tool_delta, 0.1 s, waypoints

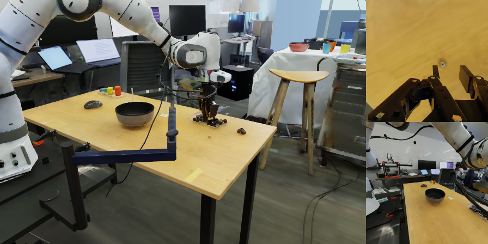R 100 420 1012, 1 100 -4, -39 4 92, 32. Camera 501, 0 39 92, 100 0 0

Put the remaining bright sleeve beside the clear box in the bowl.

R485499528496500498499
